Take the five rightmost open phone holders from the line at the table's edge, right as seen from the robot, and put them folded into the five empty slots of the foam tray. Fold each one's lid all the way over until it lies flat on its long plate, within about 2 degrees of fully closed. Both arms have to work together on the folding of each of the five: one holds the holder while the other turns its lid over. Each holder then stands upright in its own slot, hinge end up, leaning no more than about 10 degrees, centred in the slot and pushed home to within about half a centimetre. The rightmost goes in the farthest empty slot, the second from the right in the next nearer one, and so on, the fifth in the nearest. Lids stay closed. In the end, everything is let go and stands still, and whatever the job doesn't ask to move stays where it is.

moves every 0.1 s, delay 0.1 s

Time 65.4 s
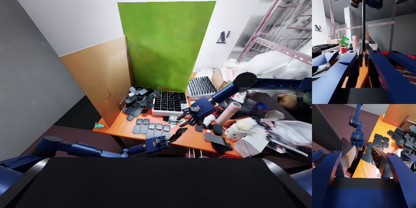C547 R533610315433573486479500598037 L530638305596477519519499402003 E500547

R502504488
R501504488
R501505488
R501505488
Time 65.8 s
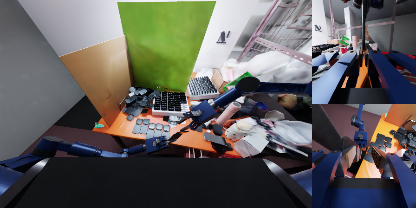C547 R533612310433573486479500598037 L530638305596477519519499402003 E500547

R501503493
R500504495
R499506494
R500506494
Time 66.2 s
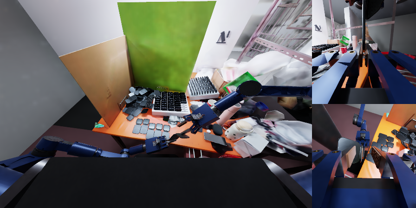C547 R533614307433573486480500598037 L530638305596478519519499402003 E500547

R499506495
R499507497
R499506497
R499505497
